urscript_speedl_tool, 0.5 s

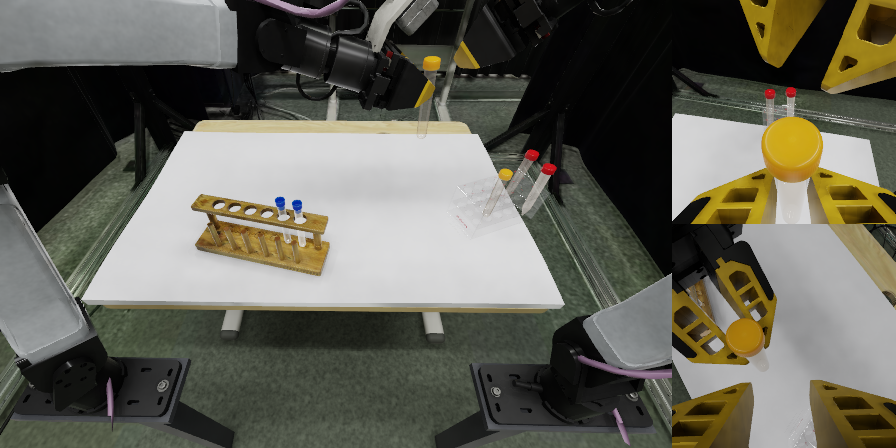R 163 148 412, -56 75 34, 52 -1 86, 29. L 116 192 412, 93 34 11, 14 -7 -99, 15. Camera 466, -1 75 66, 100 1 0

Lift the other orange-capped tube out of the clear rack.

speedl(in_tool([-0.110, 0.046, 0.011, -0.01, -0.01, 0.02]), a=5) # right
rq_move(162) # right
speedl(in_tool([-0.064, 0.010, -0.111, 0.00, -0.03, 0.03]), a=5) # left
rq_move(230) # left
